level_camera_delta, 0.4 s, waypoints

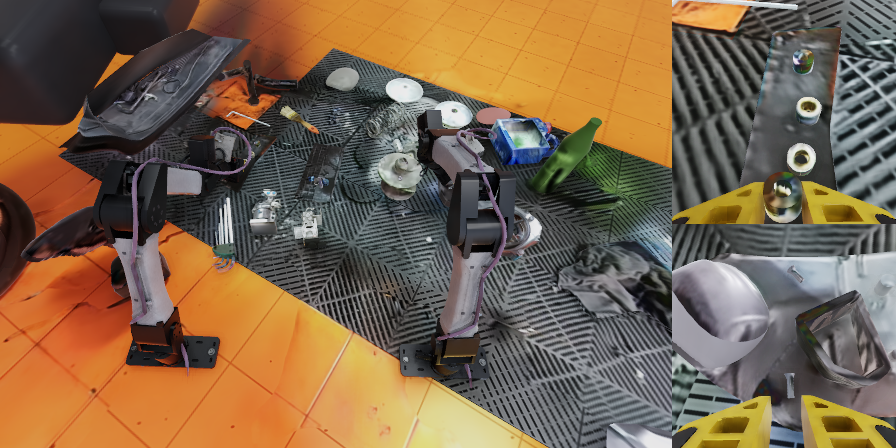R 348 742 648, 61 72 31, 40 6 -92, 14. L -287 803 727, 22 56 80, 96 0 -27, 17. Camera 848, 2 84 54, 100 -2 0

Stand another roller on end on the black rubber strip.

R500500500500500500499 L500517500498501500513
